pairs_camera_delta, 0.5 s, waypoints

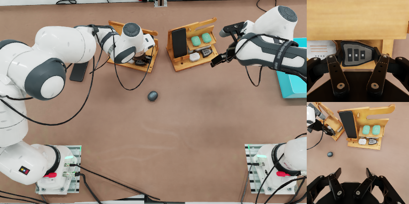R 303 -180 926, -29 23 93, 88 -33 35, 88. L -71 -230 1152, 5 18 98, 96 27 -10, 61. Camera 1045, -3 -32 -95

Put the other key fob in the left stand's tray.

R: grip=+1 | L: position x=+10 y=-6 z=+10 rotation rx=+0.2 ry=+0.7 rz=-0.3 grip=-40
